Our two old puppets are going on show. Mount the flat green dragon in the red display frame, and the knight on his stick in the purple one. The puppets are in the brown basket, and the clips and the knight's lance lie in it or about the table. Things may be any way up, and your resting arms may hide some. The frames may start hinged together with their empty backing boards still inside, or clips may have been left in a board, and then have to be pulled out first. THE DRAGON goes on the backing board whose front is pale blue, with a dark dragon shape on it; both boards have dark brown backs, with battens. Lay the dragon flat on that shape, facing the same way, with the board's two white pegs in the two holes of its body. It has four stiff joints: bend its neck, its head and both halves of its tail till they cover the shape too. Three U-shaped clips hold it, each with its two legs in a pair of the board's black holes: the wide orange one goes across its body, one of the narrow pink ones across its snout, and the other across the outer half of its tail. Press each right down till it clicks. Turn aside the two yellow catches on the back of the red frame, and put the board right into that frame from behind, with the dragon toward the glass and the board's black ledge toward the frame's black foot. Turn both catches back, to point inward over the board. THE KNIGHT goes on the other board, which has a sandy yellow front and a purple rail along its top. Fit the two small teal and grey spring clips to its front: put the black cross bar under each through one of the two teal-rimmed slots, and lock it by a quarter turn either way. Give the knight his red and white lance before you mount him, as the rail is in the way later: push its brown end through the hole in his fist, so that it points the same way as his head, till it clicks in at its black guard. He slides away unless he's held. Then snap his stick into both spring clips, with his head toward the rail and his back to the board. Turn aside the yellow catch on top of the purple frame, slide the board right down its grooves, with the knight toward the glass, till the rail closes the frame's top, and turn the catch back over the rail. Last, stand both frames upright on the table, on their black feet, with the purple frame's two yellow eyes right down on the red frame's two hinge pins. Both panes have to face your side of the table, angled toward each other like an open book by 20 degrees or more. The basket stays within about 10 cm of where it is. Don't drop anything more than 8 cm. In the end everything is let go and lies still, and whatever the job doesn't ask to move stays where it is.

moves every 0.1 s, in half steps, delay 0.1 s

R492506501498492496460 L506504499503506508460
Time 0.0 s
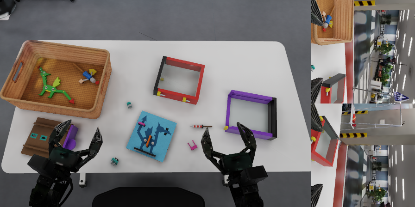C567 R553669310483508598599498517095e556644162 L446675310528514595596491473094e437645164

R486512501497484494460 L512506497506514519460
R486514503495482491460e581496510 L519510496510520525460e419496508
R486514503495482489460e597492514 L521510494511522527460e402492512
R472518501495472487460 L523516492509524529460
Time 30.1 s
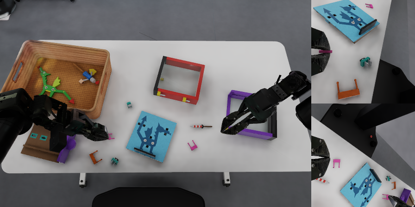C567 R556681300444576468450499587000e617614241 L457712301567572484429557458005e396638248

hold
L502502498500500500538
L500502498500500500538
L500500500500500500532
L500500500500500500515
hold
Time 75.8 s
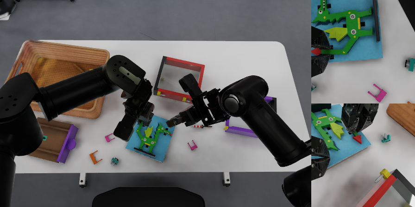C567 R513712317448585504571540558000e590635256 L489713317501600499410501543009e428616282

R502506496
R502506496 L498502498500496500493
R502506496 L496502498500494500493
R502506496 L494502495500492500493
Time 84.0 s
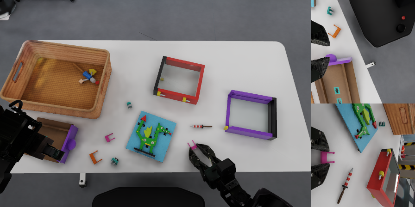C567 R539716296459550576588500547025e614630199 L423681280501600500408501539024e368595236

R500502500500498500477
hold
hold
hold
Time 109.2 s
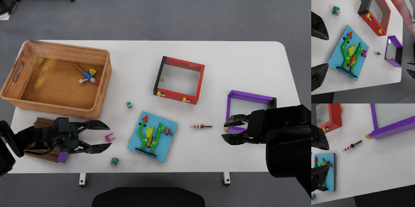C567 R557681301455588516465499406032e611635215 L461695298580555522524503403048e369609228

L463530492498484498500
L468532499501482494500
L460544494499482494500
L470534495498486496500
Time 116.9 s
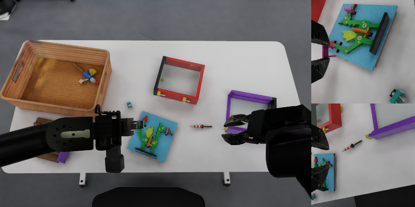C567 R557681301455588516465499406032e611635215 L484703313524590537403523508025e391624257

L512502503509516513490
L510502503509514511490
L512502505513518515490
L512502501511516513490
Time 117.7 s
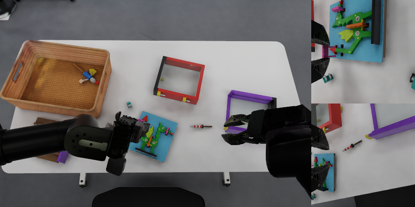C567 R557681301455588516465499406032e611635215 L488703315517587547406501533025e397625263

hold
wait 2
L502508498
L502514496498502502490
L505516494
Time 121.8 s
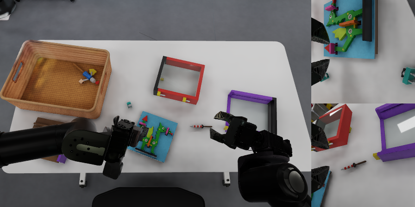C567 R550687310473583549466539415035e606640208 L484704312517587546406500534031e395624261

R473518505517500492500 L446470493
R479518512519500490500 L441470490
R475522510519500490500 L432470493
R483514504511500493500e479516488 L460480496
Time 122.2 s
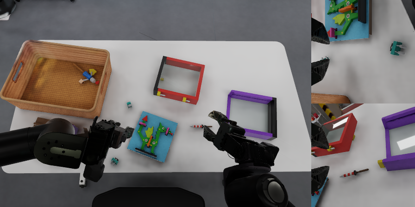C567 R546690314480576562469555422035e603643206 L472699310517587546406500534031e384618255

R481516504511500493500e477518488 L460480496
R482514514519502492500 L449474491
R475522510519500490500 L428470493
R484516502511500493500 L460480496e475482465
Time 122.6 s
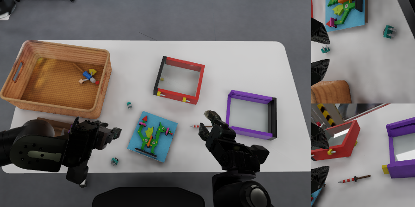C567 R543692316485569571472566430035e598646204 L461695308517587546406500534031e377611248

R483516504511500493500 L460480496e477482466
R484510517519502490500 L447478489
R475520514521500490500 L429472491
R483512508513500495500 L458482496
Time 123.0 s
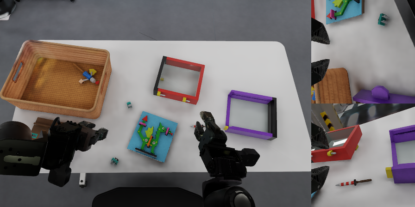C567 R540694319490561579476575439035e594649203 L451691306517587546406501534031e371605239

R487514507511502493500 L460480498
R484512515519502490500 L446476493
R475520514521500490500 L428470495
R485512507511500493500 L458480498
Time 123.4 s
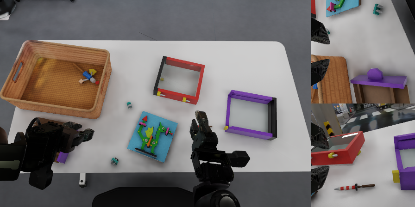C567 R537697321494551586480584449035e589652202 L440688304517587545406501534031e367598230

R485512509511500493500 L462482496
R486506517519502490500 L459480492
R481516512517502492500 L448478497
R483512508513500493500 L464482498
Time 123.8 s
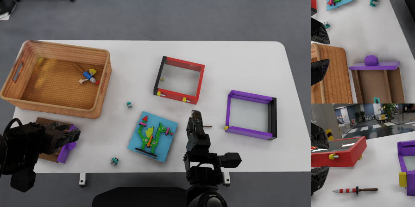C567 R535699324498542591485590458035e584655201 L432684302517587546406501534031e365591223

R487508511513500493500 L470484499
R489506511513500493500 L476488498
R487508509511500495500 L480490500
R489506509509502495500e474510497 L486490499
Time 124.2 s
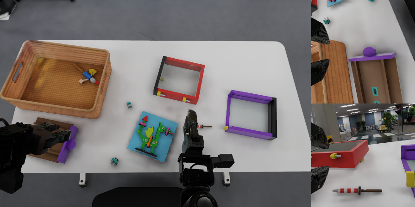C567 R533701325500534594489594467036e580657202 L426682301517587546406500534031e365588218

R491504509509500495500e476508498 L488490501
R493504509509500495500 L492494501
R495508508511502495500 L496496502
R489506507511502495500 L500496502
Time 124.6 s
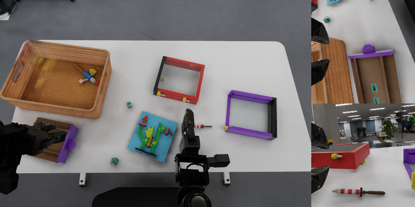C567 R531702327502527596493596473036e575658202 L424681301517587546406500534031e364586216

R491504505
R498498504
R500496504
R500496502
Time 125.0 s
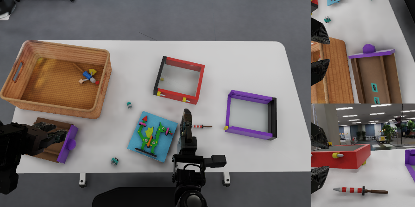C567 R530703327503524597494597476036e573659202 L424681301517587546406500534031e364586216

R500496502
R500496502
R500496502
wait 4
R500502522500500500495
R502506538500500502495
R504506543
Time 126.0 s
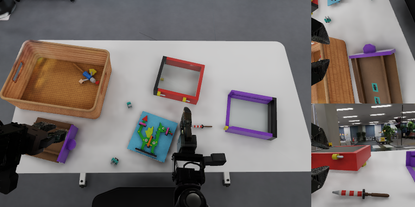C567 R530703330502524597494597476034e572659204 L424681301517587546406500534031e364586216

R506504523
R502504518
R502508518
R504506521
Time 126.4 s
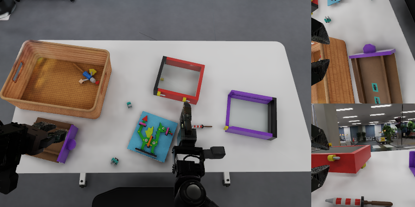C567 R530703335502523597494597477032e571660208 L424681301517587546406500534031e364586216

R504506519
R503506512
R503504510
R501506512
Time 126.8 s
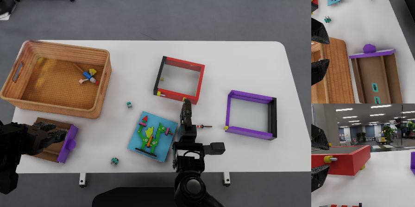C567 R530704338502523597494597477032e571660210 L424681301517587546406500534031e364586216

R501506514
R503506512e506498519
R503506506500500500469e509498515
R502502502500500498469
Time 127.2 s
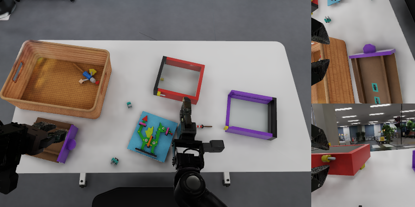C567 R530704341503524597493597477027e570660212 L424681301517587546406500534031e364586216

R502504498498500500478
R502504498498500500487
R502504498500500500487
R502504498500500500487
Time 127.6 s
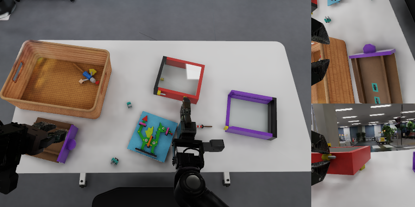C567 R530704341503523597494597477014e571660213 L424681301517587546406500534031e364586216

R502504498
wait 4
R502496498498500496490
R504488496497500490490
R506482497497500488490
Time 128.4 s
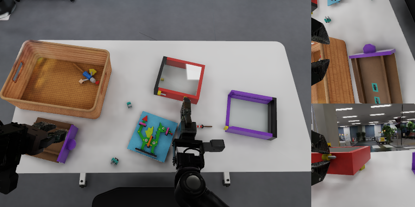C567 R531704341503524597495597476014e571660213 L424681301517587546406500534031e364586216

R504480496499500488490
R502486500501500492490
R500492502
R500492504
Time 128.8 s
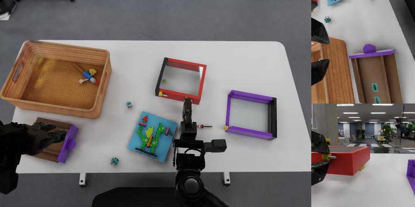C567 R532702340505526597501597474014e573660214 L424681301517587546406500534031e364586216

R500492504
R500494504
R500494504
R500494502
R500494502
R500494502
R500496502
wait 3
R492488501499500490490
R486478503496500478490
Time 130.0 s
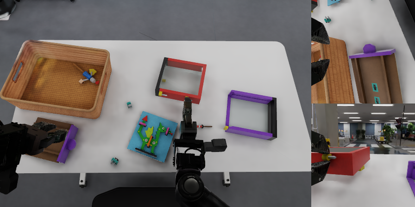C567 R532701340505525597504597475014e573660215 L424681301517587546406500534031e364586216

R476470504493498469490
R470470503493498467490
R470470503493498467490
R470472503493498467490
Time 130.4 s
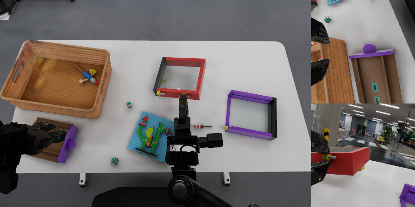C567 R528695341511527596525592471014e571660221 L424681301517587546406500534031e364586216

R471474505493498467490
R471476505493500467490
R471478505493500465490
R473480505491498465490
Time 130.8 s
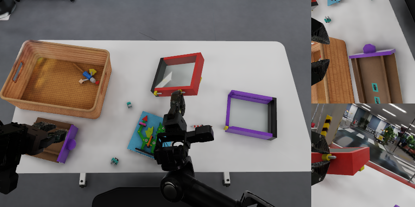C567 R523689341518528594547582467014e569659229 L424681301517587546406500534031e364586216

R475482506491498467490
R478484504493500467490
R478490502495500473490
R482494502496500479490
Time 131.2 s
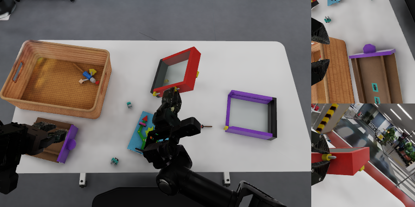C567 R519685342524528593566566463014e567658234 L424681301517587546406500534031e364586216

R488496503495500485490
R494498501497500494490
hold
hold
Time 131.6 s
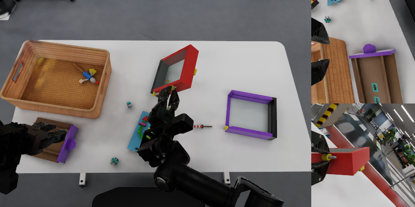C567 R517684343526528592571559462014e565657237 L424681301517587546406500534031e364586216

hold
R492500499499500490490
R486496503496500479490
R479496504495498471490
R477496506493498469490
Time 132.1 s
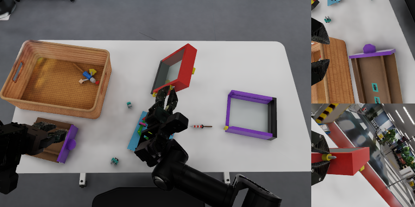C567 R515683343528526592577551462014e564657238 L424681301517587546406500534031e364586216

R476498504493500467490e472502503
R478500504493500467490e466506497
R480508502493500469490
R481508504493500469490
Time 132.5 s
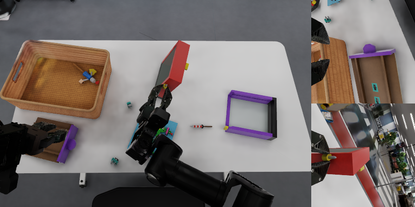C567 R510683343533523591587529461014e559657240 L424681301517587546406500534031e364586216

R488504503496500481490
R490506503498500484490e477506492
R490508503496500481490e473506487
R488512499494502483490
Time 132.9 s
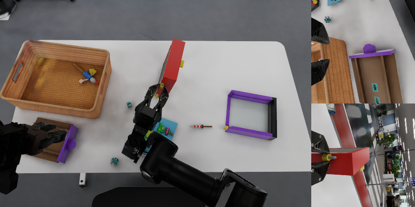C567 R507684344536520591591513461014e555657241 L424681301517587546406500534031e364586216

R494506499497502490490
R494508501499500490490
R494512501497500488490
R492514499497500486490e477504490
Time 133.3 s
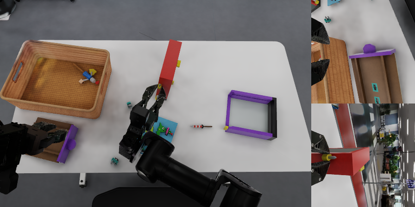C567 R505685345538518591592505461014e552657241 L424681301517587546406500534031e364586216

R496510500497500492490e482506484
R500510496
R502508496
R500508496
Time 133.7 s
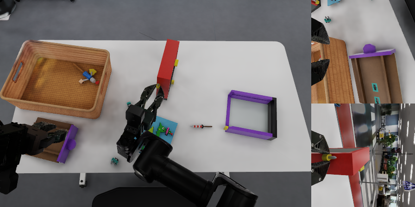C567 R504686345539517591592500461014e549657240 L424681301517587546406500534031e364586216

R500508496
R500506496
R500506496
R500506496
R500506498
R500506498
R500504498
R500504498
R500504498
R500504498
R500504498
R500504498
R500504498
R500504498
R500502498
R500498500
R500500500500500500519
R500500502500500500519
R500498502502500500517
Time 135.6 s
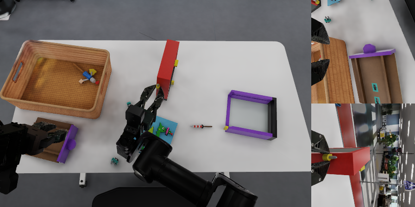C567 R504687344539518590592499460020e549657240 L424681301517587546406500534031e364586216

R499488506504500500507
R497486506
R497486506
R498488504
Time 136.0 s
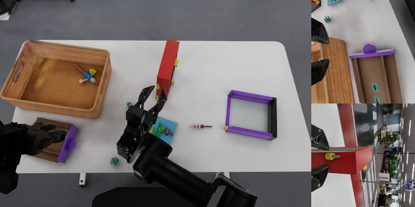C567 R504687344539518590592499460031e549657239 L424681301517587546406500534031e364586216

R500492504
R490488479
R481484454
R484458456501494512500
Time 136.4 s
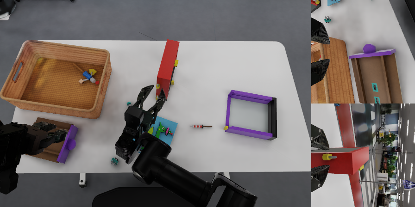C567 R503684342539517590592500460031e550658238 L424681301517587546406500534031e364586216

R498434476500490522500e534514457
R515408495501490530505e540512458
R522402500500492536505
R527414507502490536500
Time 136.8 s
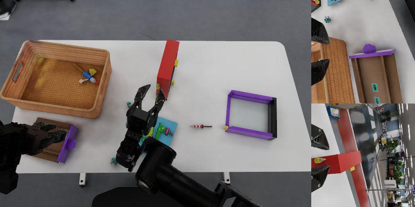C567 R502670338529523593593515467033e556660232 L424681301517587546406500534031e364586216

R521430508505488535500
R523458506503490534500e535502473
R521470506503490534500e531502469
R524488504501490534500
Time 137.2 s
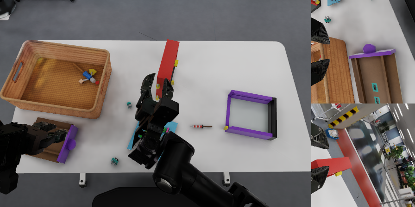C567 R505657340515526595588540475036e564660229 L424681301517587546406500534031e364586216

R525496507501490534500
R525502507501490534500
R525504507501490534500
R523504506501490534500
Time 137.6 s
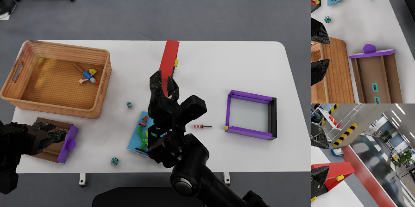C567 R508656341499527596577562483036e571659223 L424681301517587546406500534031e364586216

R526504505501490532500
R526504505501490532500
R525504507501490534500
R525504507501490534500
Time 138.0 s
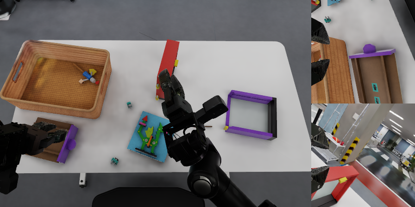C567 R511656343484524596560580490036e578658218 L424681301517587546406500534031e364586216

R525504507501490532500
R525510507501490532500
R525516507501490532500
R527534507501490532500
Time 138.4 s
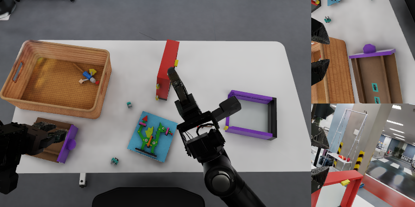C567 R514656344470517594538593496036e583656214 L424681301517587546406500534031e364586216

R525546509501490532500
R525556507499492528500
R522550504500494520500
R518544504498496516500
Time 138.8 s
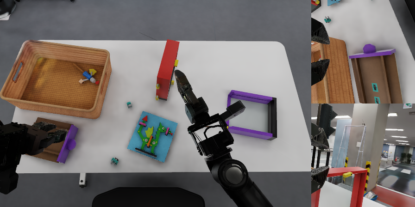C567 R517663345460507591516599500036e586654211 L424681301517587546406500534031e364586216

R514534503499496512500
R512528503499496510500
R510522503499498508500
R510518503499498506500
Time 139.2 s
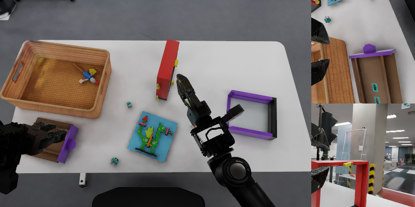C567 R519669346457503590506600499036e587654211 L424681301517587546406500534031e364586216

R508514503499498506500
R508514503501498506500
R508514503501498508500
R508512503
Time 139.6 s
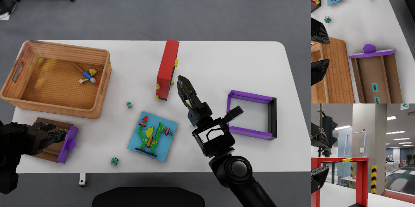C567 R520672346455501589501600500036e587654211 L424681301517587546406500534031e364586216

R506504503
hold
hold
hold
R492498517500498500490
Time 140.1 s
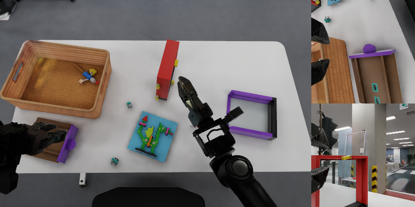C567 R520673346455500589500600500036e587654212 L424681301517587546406500534031e364586216

R487498531500496500490
R485498533500496502492
R492502517
R493502513
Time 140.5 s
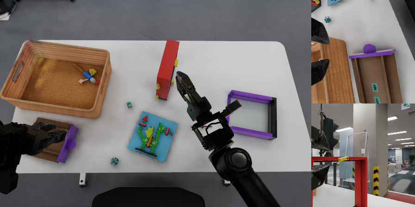C567 R519672351453500588499600500027e585655217 L424681301517587546406500534031e364586216

R490504515
R488502515
R491502511
R491502511
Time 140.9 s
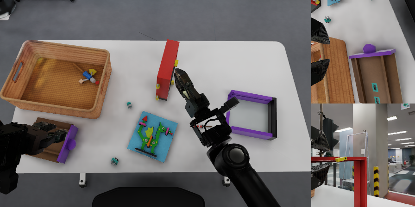C567 R517672354453499588499600500027e584655219 L424681301517587546406500534031e364586216

R491502511
R491504513
R493504507
R496502502500498498474
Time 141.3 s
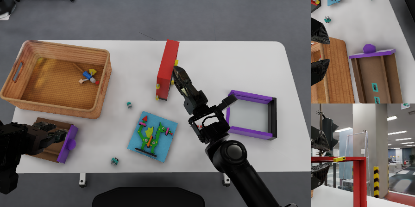C567 R516672357453499588499600500027e582656222 L424681301517587546406500534031e364586216

R496504498500498498474
R498504500500500500483
R500500500500500500492
R500500500500500500492
